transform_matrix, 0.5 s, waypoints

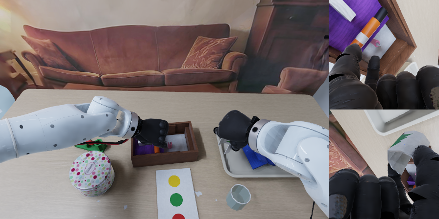R 434 -223 181, 4 7 -100, -93 -35 -7, 37, tips 3 -125 192, 4 -171 194, -6 -136 119, 4 -134 105, 26 -135 103. L 481 18 101, 11 8 -99, 9 -99 -7, 26, tips 16 134 192, 19 172 188, -1 143 106, 14 142 90, 39 133 86. Camera 89 -14 686, 69 0 -73, -1 -100 -1
right matrix: 0.353 -0.935 0.044 0.434 -0.934 -0.350 0.069 -0.223 -0.049 -0.066 -0.997 0.181; gripper: 0.037; thumb: 0.003 -0.125 0.192; index: 0.004 -0.171 0.194; middle: -0.006 -0.136 0.119; ring: 0.004 -0.134 0.105; little: 0.026 -0.135 0.103
left matrix: 0.990 0.087 0.109 0.481 0.079 -0.994 0.081 0.018 0.116 -0.072 -0.991 0.101; gripper: 0.026; thumb: 0.016 0.134 0.192; index: 0.019 0.172 0.188; middle: -0.001 0.143 0.106; ring: 0.014 0.142 0.090; little: 0.039 0.133 0.086

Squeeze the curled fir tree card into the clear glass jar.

right matrix: 0.677 -0.735 -0.030 0.303 -0.734 -0.678 0.038 -0.255 -0.048 -0.004 -0.999 0.146; gripper: 0.000
left matrix: 0.989 0.093 0.113 0.502 0.083 -0.992 0.090 0.016 0.120 -0.080 -0.990 0.107; gripper: 0.028
